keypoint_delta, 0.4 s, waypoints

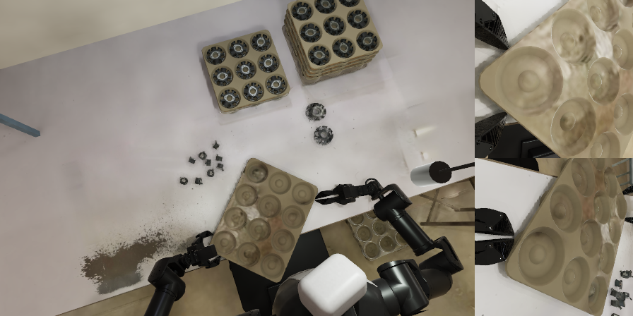R 361 1446 93, -74 66 -12, -16 1 99, 2. L -87 1460 -108, 53 82 20, 34 1 -94, 92. Camera 1464, 0 98 19, 100 0 0

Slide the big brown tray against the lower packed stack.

R501496512500501496499501505 L524498488508494503505496502
